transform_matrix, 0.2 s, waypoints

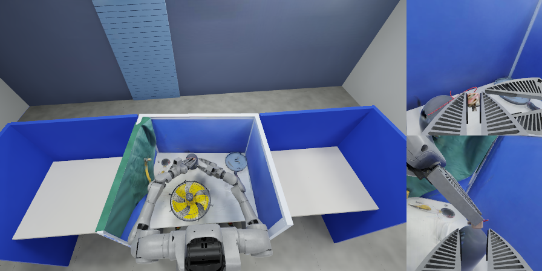R 619 24 188, 64 72 -27, 74 -48 47, 45. L 636 64 205, 69 -62 -38, -60 -78 19, 22. Camera -115 -13 1421, 63 -1 -77, -5 -100 -3
right matrix: -0.207 0.743 0.636 0.619 0.500 -0.479 0.722 0.024 0.841 0.468 -0.272 0.188; gripper: 0.045
left matrix: 0.408 -0.601 0.687 0.636 -0.097 -0.777 -0.622 0.064 0.908 0.187 -0.375 0.205; gripper: 0.022

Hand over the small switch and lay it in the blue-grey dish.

right matrix: -0.231 0.743 0.628 0.620 0.502 -0.462 0.731 0.029 0.833 0.484 -0.266 0.190; gripper: 0.046
left matrix: 0.409 -0.601 0.687 0.636 -0.097 -0.777 -0.622 0.064 0.907 0.188 -0.376 0.205; gripper: 0.018
